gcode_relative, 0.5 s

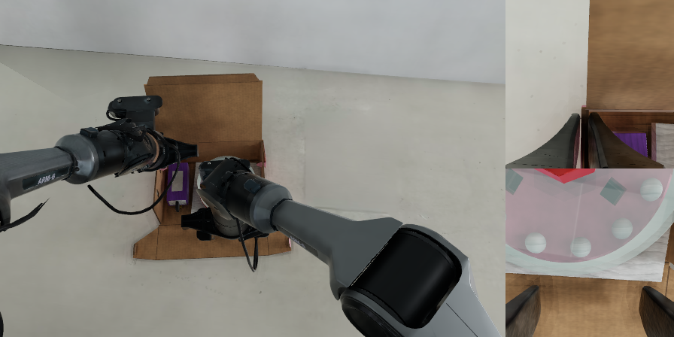R 300 38 23, 13 0 -99, 13 -99 1, 69. L 424 195 64, 51 7 -86, 13 -99 0, 5. Camera 21 -21 713, 51 5 -86, 9 -100 0

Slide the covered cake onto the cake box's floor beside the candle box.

T1 G91 G1 X-0.2 Y0.2 Z-0.1 A0.0 B0.0 C0.0 S69.6
T2 G91 G1 X0.0 Y0.0 Z0.0 A0.0 B0.0 C0.0 S0.0
